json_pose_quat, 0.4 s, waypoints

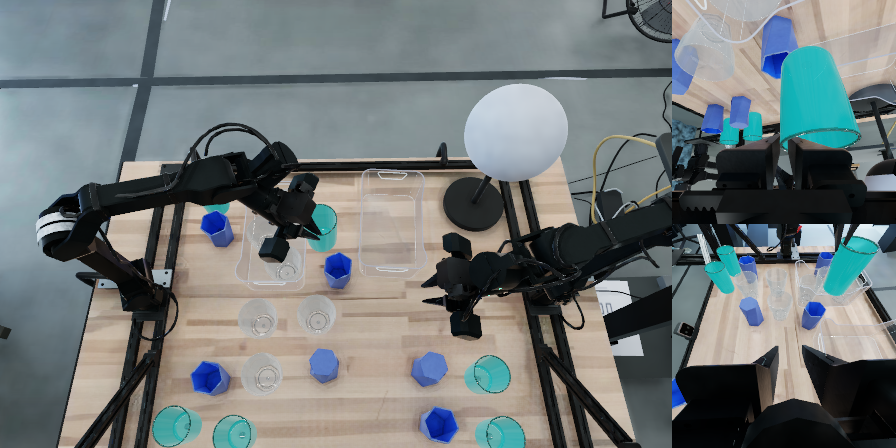R -53 -153 225, 2 69 -72, 100 -4 -1, 26. L 71 62 228, -23 -67 -70, 93 -36 4, 6. Camera -285 20 1018, 43 0 -90, -1 -100 -1
{"right": {"position": [-0.053, -0.153, 0.225], "rotation": [0.261, -0.669, -0.642, -0.267], "gripper": 0.026}, "left": {"position": [0.071, 0.062, 0.228], "rotation": [0.235, 0.766, 0.515, -0.305], "gripper": 0.006}}

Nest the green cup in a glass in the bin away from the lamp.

{"right": {"position": [-0.107, -0.227, 0.195], "rotation": [0.308, -0.482, -0.795, -0.200]}, "left": {"position": [0.123, 0.091, 0.229], "rotation": [0.277, 0.680, 0.623, -0.268], "gripper": 0.000}}
